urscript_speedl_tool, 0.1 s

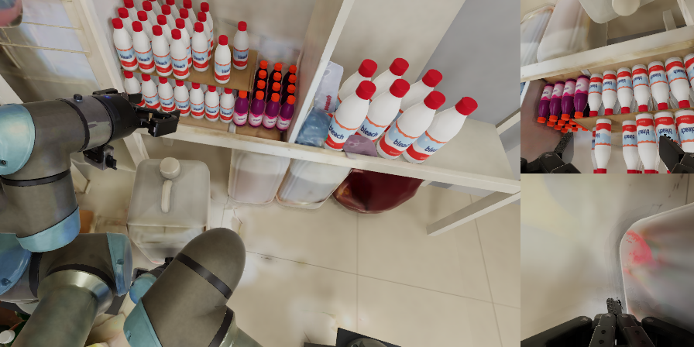R -170 1152 200, 6 94 35, 11 -35 93, 0. L -143 488 411, 37 57 73, -90 3 44, 88. Camera 1201, 12 87 48, 99 -14 0

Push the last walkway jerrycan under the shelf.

speedl(in_tool([0.008, 0.045, 0.011, 0.00, 0.00, 0.00]), a=5) # right
rq_move(254) # right
speedl(in_tool([0.000, 0.000, 0.000, 0.00, 0.00, 0.00]), a=5) # left
rq_move(0) # left
